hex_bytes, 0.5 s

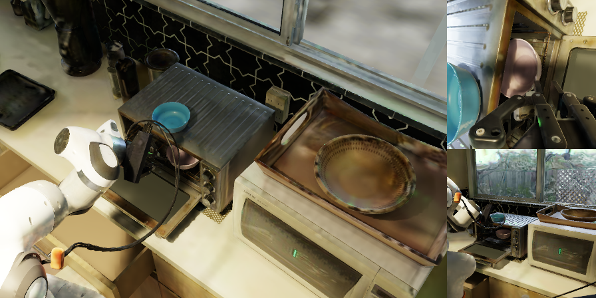R -195 1109 916, 59 71 39, -31 64 -70, 19. Camera 1579, 0 75 66, 100 0 0

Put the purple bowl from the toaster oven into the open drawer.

8057FA80480680A806C97
